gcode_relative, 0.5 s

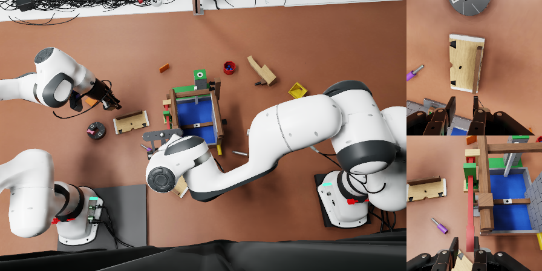R 156 146 209, 52 6 -85, 7 -100 -2, 25. L 383 362 143, -3 -37 -93, 94 31 -15, 29. Camera -165 28 1171, 35 -1 -94, -6 -100 -1

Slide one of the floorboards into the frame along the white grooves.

T1 G91 G1 X-0.5 Y-54.5 Z29.2 A3.6 B4.3 C1.5 S25.2
T2 G91 G1 X-0.2 Y-8.6 Z-48.1 A3.5 B-4.4 C-3.8 S28.4
